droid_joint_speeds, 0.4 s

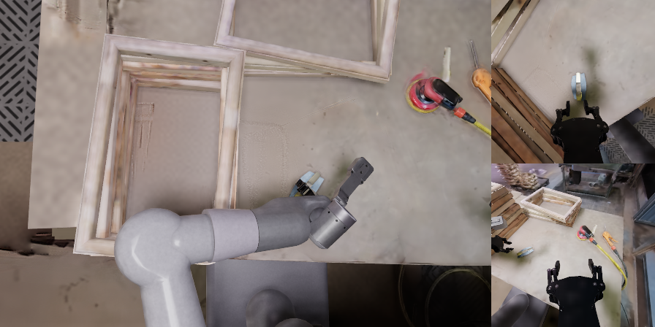R joints -27 42 59 -118 17 57 67, 359 -440 303, 76 29 -58, 36 -93 0, 71. L joints -88 12 107 -98 -139 38 62, 388 -40 121, 30 -7 -95, -67 -73 -15, 35. Camera 340 198 1164, 12 -7 -99, -2 -100 7

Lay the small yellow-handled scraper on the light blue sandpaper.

done
